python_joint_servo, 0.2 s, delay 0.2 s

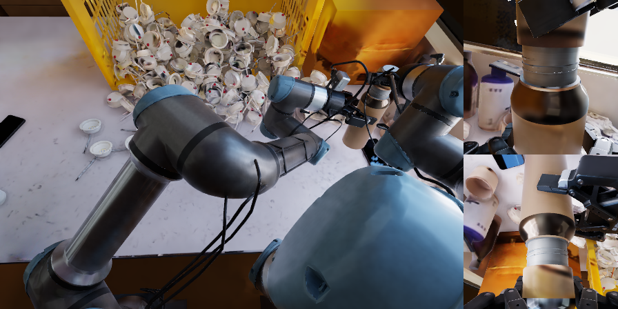R joints 46 -95 125 -170 -67 -25, 561 -456 317, 77 -21 -60, 19 98 -9, 57. L joints 41 -34 72 -196 -134 183, 534 -461 201, -9 -96 -27, -98 4 20, 77. Camera 77 -6 759, 50 -4 -87, -4 -100 3
right.servo_j([0.797, -1.654, 2.188, -2.966, -1.173, -0.432])
right.gripper.move(0.057)
left.servo_j([0.710, -0.601, 1.252, -3.420, -2.335, 3.200])
left.gripper.move(0.077)

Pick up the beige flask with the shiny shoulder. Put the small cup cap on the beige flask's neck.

right.servo_j([0.793, -1.646, 2.201, -2.983, -1.170, -0.435])
right.gripper.move(0.017)
left.gripper.move(0.036)
